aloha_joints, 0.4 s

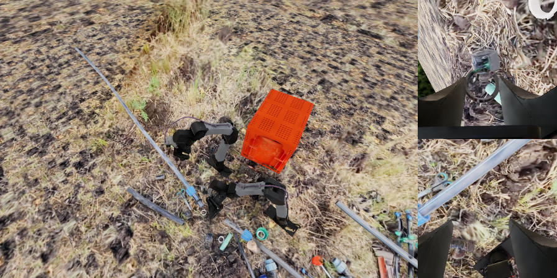R joints -22 75 99 -80 10 14, 230 -390 304, 44 -38 -81, -64 -77 1, 68. L joints -63 110 69 -13 -43 44, 312 -46 84, 81 -7 -59, -59 0 -81, 39. Camera 557 176 1324, -42 -42 -81, -71 70 0
[-1.098, 1.926, 1.212, -0.222, -0.756, 0.768, 0.44, -0.393, 1.312, 1.723, -1.391, 0.181, 0.238, 0.78]

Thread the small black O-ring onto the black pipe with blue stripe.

[-1.136, 1.962, 1.410, -0.330, -0.864, 0.892, 0.00, -0.393, 1.312, 1.723, -1.391, 0.181, 0.238, 0.79]
